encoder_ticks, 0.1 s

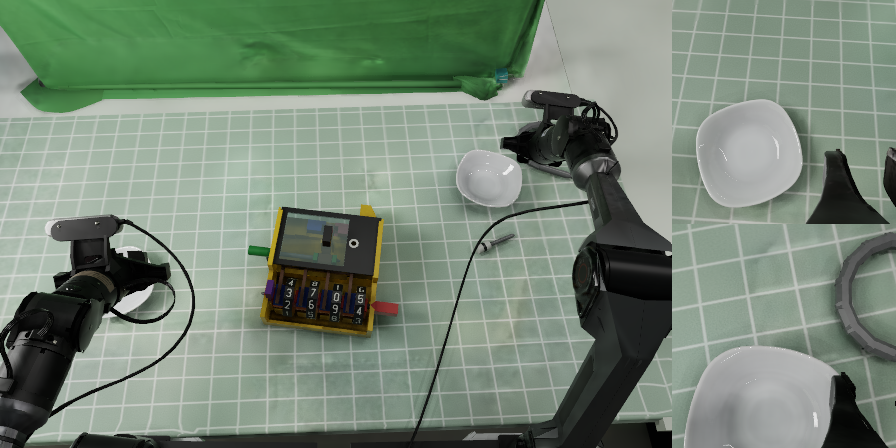R joints -9 122 -95 1 40 1, 525 -369 90, 47 -7 -88, -14 -99 0, 32. L joints -5 56 -41 11 41 -17, 266 299 189, 63 7 -77, 10 -99 -1, 28. Camera -1 -1 860, 44 0 -90, 0 -100 0
1944,3433,962,2058,2500,2062,32,1985,2681,1586,2177,2519,1859,28

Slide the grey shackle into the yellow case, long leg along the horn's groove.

1938,3525,818,2055,2578,2072,32,2100,2672,1576,2064,2517,2024,29
